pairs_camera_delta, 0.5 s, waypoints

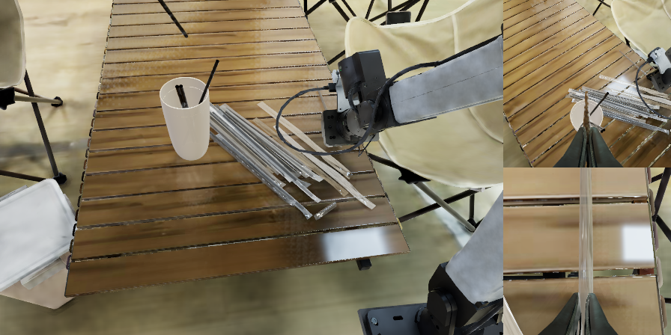R 179 -74 743, -7 4 100, 99 -9 7, 7. L -145 -232 327, 35 -17 92, 88 41 -26, 4. Camera 563, 5 -60 -80

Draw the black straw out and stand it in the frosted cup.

R: position x=-10 y=-6 z=+4 rotation rx=+2.8 ry=-3.4 rz=-0.6 grip=-4 | L: position x=-5 y=+7 z=+1 rotation rx=-1.6 ry=-0.8 rz=+0.5 grip=-3
